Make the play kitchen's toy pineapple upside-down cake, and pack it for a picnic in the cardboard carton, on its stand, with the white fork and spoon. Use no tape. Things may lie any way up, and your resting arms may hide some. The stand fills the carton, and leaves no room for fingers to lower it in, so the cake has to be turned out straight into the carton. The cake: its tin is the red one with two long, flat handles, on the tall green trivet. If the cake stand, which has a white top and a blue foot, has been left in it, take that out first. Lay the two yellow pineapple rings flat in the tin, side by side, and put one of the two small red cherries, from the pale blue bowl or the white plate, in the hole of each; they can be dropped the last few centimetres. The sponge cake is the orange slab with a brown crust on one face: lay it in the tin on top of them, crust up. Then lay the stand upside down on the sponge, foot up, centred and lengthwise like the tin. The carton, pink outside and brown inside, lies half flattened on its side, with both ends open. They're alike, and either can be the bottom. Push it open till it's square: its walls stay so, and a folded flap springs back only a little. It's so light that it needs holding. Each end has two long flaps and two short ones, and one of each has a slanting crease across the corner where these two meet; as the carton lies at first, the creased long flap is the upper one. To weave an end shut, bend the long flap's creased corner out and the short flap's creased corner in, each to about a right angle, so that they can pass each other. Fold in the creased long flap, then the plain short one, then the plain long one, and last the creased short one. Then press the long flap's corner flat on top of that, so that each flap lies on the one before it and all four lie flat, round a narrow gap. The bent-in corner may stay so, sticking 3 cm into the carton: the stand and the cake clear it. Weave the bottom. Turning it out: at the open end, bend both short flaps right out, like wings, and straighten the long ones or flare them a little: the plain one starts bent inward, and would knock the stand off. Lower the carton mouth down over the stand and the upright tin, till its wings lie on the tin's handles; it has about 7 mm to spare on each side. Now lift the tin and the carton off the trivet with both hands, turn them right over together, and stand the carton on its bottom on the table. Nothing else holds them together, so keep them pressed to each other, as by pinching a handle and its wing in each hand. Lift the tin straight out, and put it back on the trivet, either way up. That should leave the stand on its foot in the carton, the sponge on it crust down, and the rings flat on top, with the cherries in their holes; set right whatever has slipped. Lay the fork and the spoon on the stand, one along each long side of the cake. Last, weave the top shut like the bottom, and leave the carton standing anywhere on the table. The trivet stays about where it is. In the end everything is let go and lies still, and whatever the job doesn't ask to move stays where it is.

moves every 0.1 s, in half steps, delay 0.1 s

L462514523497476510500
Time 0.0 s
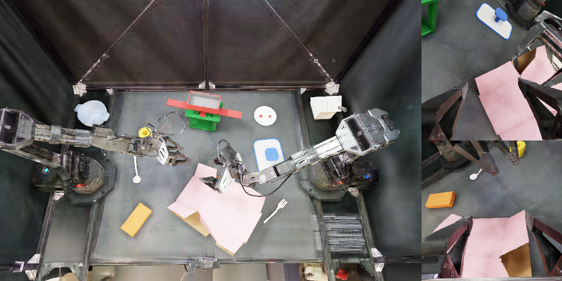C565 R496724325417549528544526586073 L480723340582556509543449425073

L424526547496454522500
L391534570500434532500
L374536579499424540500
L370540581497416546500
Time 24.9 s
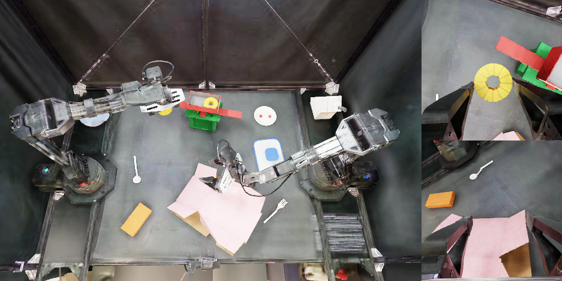C565 R496724325417549528544526586073 L461712384492592539597498525054

L648442561517576509490
L615468547516554507490
L580488532512534503490
L545500515508516499490
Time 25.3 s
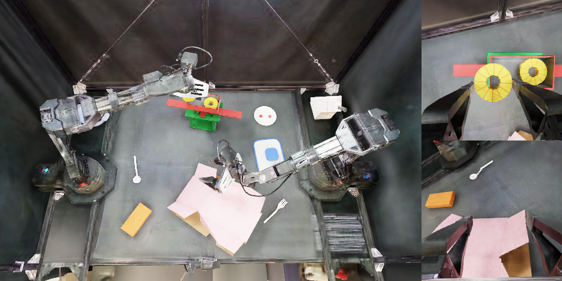C565 R496724325417549528544526586073 L482706393503589546599505484054

L526504506504508496490
L514498501502504496490
L510496499
L508494499
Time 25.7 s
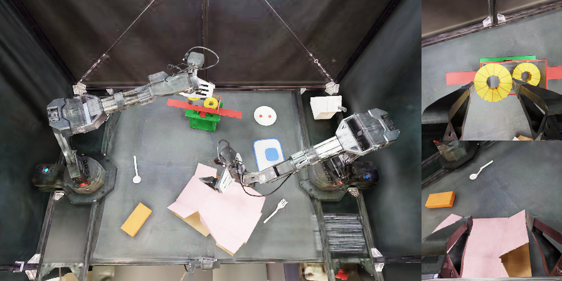C565 R496724325417549528544526586073 L485707395505588547598505480054

L508494499
L508492499
L508492499
L508492499
L508492499
L508492499
L506494498
L506496498
L504496498
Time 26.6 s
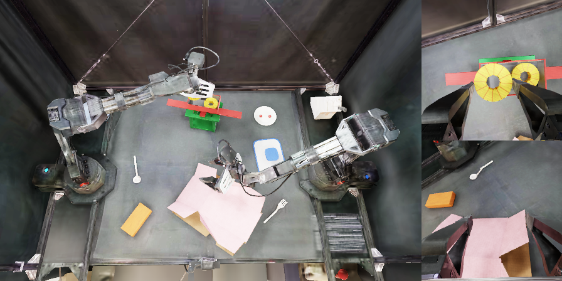C565 R496724325417549528544526586073 L486707395506588548598505479054

L502496500
hold
L502496498
hold
hold
L502496498
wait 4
L504510500502502498490
L508520501502502496490
L506524498
L500526496
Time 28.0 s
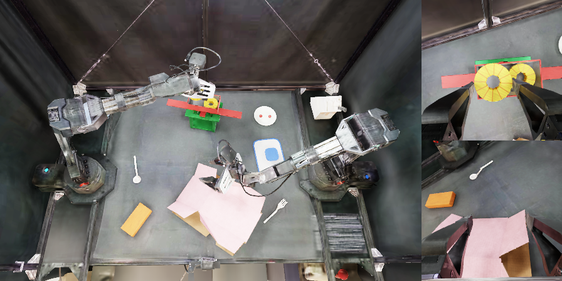C565 R496724325417549528544526586073 L488707395509587549597503477054

L498528498500500500490
L496526496
L494524498
L494522498
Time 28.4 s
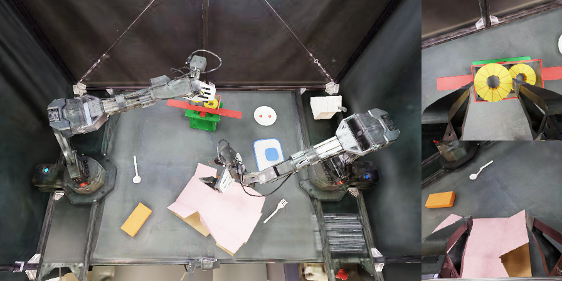C565 R496724325417549528544526586073 L489710395510586549597502476054

L494522498
L492522497
L494518498
L492516497
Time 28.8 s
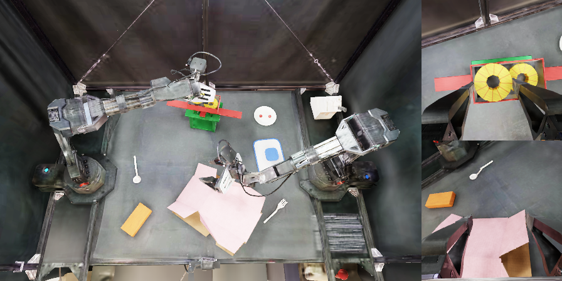C565 R496724325417549528544526586073 L489712394510586549597502476054

L494512498
L492512497
L494510498
L494510498
L494510498
L494510498
L494510498
L494510498
L496508500
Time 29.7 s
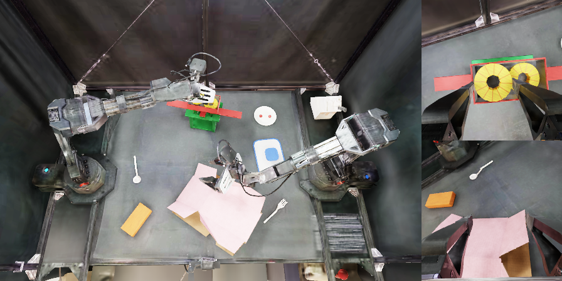C565 R496724325417549528544526586073 L488713394510587549597502476054

hold
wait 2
L496506498
L494508498500498502490
L496504498
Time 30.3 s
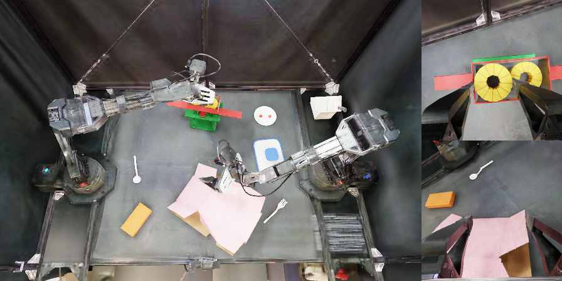C565 R496724325417549528544526586073 L488714394509587549597503477054

hold
hold
hold
hold
R532494534492520501488 L498502500500500500516
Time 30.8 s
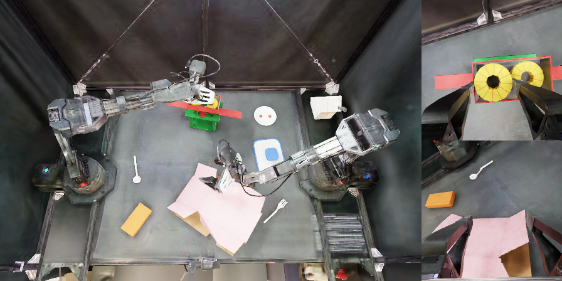C565 R496724325417549528544526586073 L487715394508587549597503477054

R561490567484542503488 L498502500500500500516
R593488603478564502482 L500500500500500500514
R610494620474578500488
R621506627472586496483 L502486500
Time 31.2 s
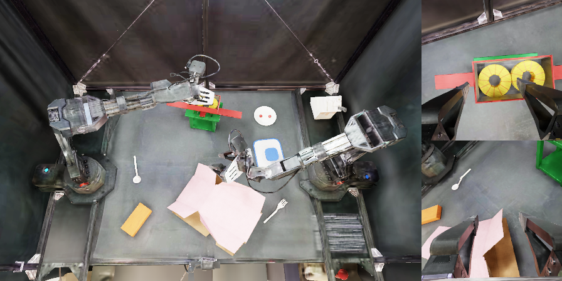C565 R507722336427552544565533569054 L487715394508587549597504477069

R625514627470590494488 L502478500
R623526621471592492488 L502448496
R622532617471596488493 L503426490
R614538609471598486500 L495430458496502496500
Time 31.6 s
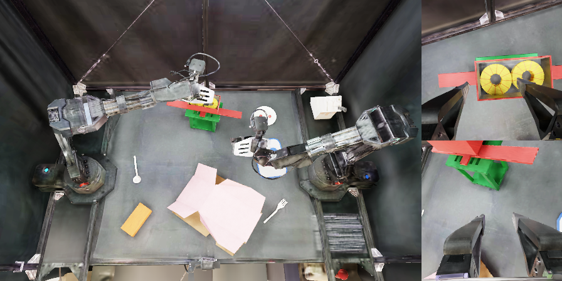C565 R527725358460564566591538518036 L486712394506587549597505478069

R603536600471598486500 L487440429492504495500
R592538591471598486500 L474478390484508495500
R584542584469598486500 L460516363478510496500
R576542580469596488500 L449542352476512498500
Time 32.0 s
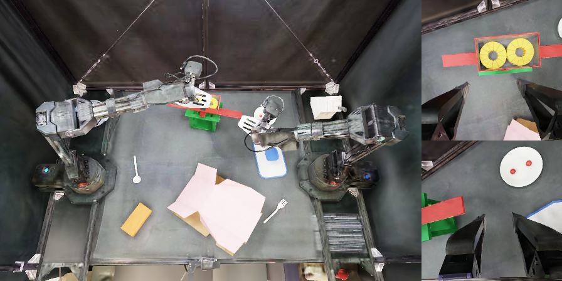C565 R545731376508577563586527457034 L483706380508590543597503476069

R570544579467598490500 L445548350478514498500
R561548577467594492500 L441552351478514500500
R555550576468590494500 L437552351478514502500
R540546555478566496500 L430554355478514504500
